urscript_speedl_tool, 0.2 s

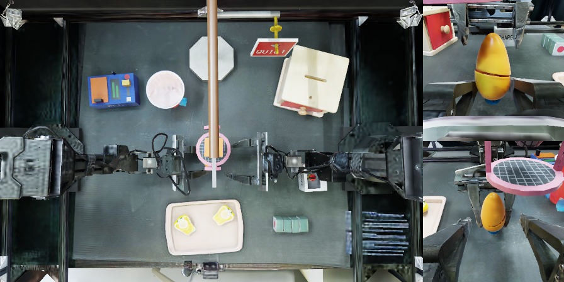R 42 765 -25, -98 18 -1, -1 -1 100, 59. L -3 810 -28, 98 21 -1, -1 0 -100, 33. Camera 861, 0 100 4, 100 0 0

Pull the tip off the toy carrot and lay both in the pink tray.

speedl(in_tool([0.000, 0.000, 0.000, 0.00, 0.00, 0.00]), a=5) # right
rq_move(1) # right
speedl(in_tool([0.001, 0.001, 0.000, 0.02, 0.03, 0.01]), a=5) # left
rq_move(253) # left
